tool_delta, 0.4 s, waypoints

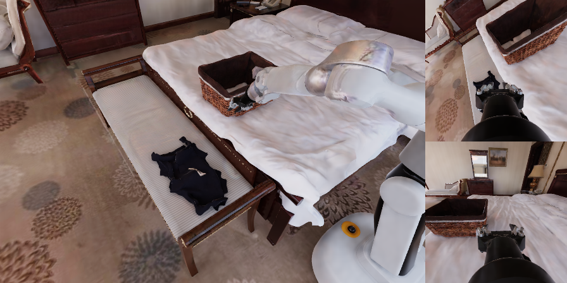R 565 616 1136, -46 44 77, 85 -2 52, 78. L 89 654 816, -37 81 45, 93 33 17, 34. Camera 884, 0 73 69, 100 0 0

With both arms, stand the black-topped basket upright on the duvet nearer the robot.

R524473540502491500499 L566504486507513475501
